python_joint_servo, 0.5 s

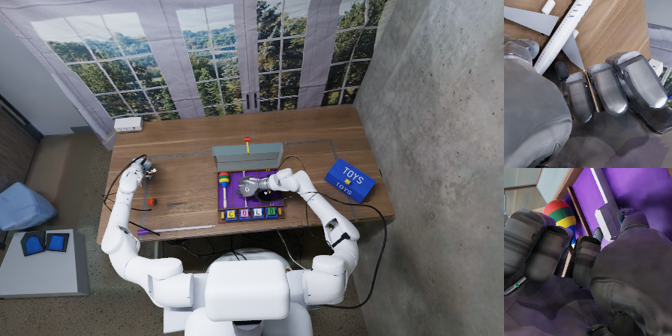R joints -21 -33 -45 -92 -124 51 -26, 541 21 43, 63 15 -76, 13 -99 -8, 28, tips -44 -148 241, -42 -185 241, -15 -141 140, 8 -146 132, 23 -149 128. L joints 19 53 41 -58 58 -14 -20, 621 562 19, -6 49 -87, 99 12 0, 29, tips -62 142 231, -62 179 232, -27 144 136, -6 144 133, 13 147 129. Camera -112 -8 1353, 51 0 -86, 0 -100 0
right.servo_j([-0.374, -0.576, -0.777, -1.602, -2.160, 0.897, -0.460])
right.gripper.move(0.028)
right.move_thumb(-0.044, -0.148, 0.241)
right.move_index(-0.042, -0.185, 0.241)
right.move_middle(-0.015, -0.141, 0.140)
right.move_ring(0.008, -0.146, 0.132)
right.move_little(0.023, -0.149, 0.128)
left.servo_j([0.324, 0.933, 0.715, -1.007, 1.018, -0.240, -0.354])
left.gripper.move(0.029)
left.move_thumb(-0.062, 0.142, 0.231)
left.move_index(-0.062, 0.179, 0.232)
left.move_middle(-0.027, 0.144, 0.136)
left.move_ring(-0.006, 0.144, 0.133)
left.move_little(0.013, 0.147, 0.129)

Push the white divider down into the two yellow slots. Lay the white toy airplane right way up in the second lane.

right.servo_j([-0.371, -0.572, -0.783, -1.596, -2.168, 0.894, -0.471])
right.gripper.move(0.000)
right.move_thumb(-0.038, -0.159, 0.237)
right.move_index(-0.038, -0.172, 0.237)
left.servo_j([0.317, 0.927, 0.720, -0.991, 1.021, -0.243, -0.349])
left.gripper.move(0.000)
left.move_thumb(-0.057, 0.150, 0.228)
left.move_index(-0.058, 0.169, 0.228)
